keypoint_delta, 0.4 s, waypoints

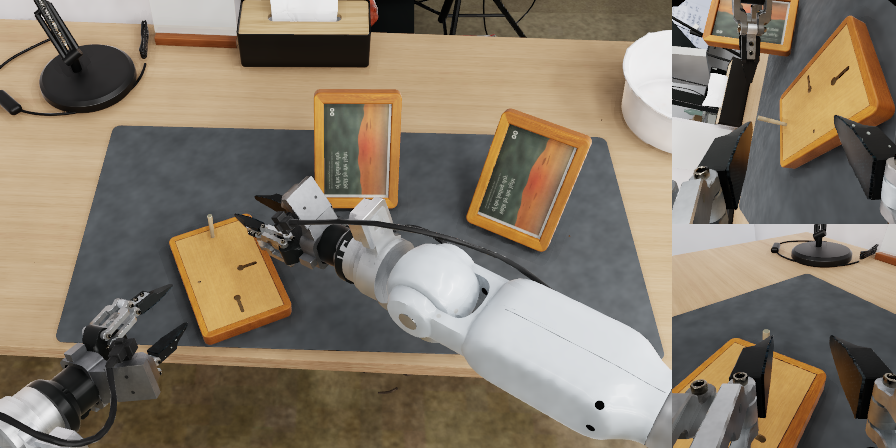R -111 746 598, -74 29 60, 63 0 78, 39. L -194 752 449, 52 27 81, 23 87 -44, 56. Camera 841, 0 79 61, 100 0 0

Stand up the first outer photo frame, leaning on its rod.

R472521486499482507495483500 L482506484500489507515489491
